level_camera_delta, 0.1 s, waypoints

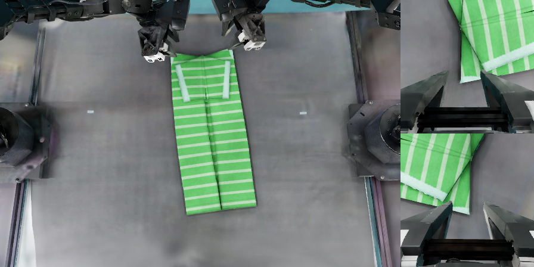R 72 845 503, -43 89 -16, -34 1 94, 37. L -69 847 484, 48 88 -7, -13 -1 -99, 38. Camera 902, 0 96 28, 100 0 0

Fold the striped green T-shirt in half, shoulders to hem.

R500501499501500501501 L499500499500500500499
